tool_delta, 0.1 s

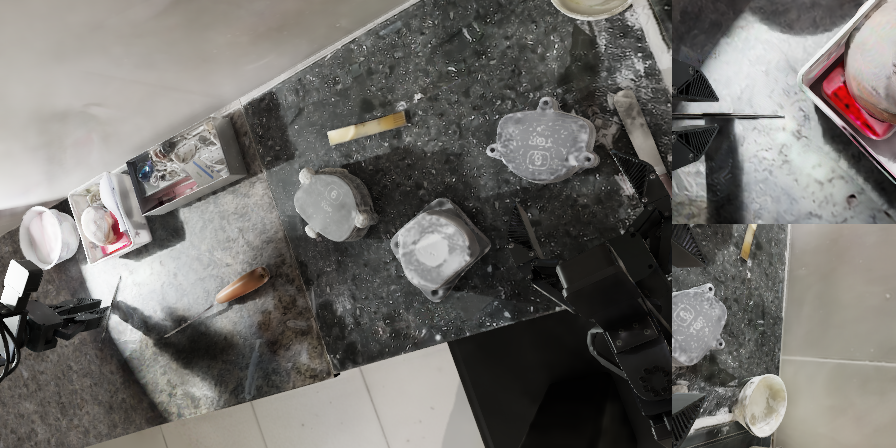R -85 686 3, -42 54 72, 87 2 49, 103. L -933 820 -257, 0 100 0, 92 0 -40, 21. Camera 851, -46 89 -8, 89 46 0

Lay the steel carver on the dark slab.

L501502504500500501500
